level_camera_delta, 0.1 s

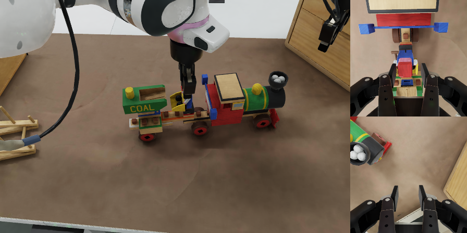R 370 450 574, 0 100 0, 67 -1 74, 37. L 9 521 495, -2 100 -2, 9 -2 -100, 45. Camera 703, -3 79 61, 100 4 0

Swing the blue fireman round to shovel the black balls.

R500500500500500500501 L504506504502498498499
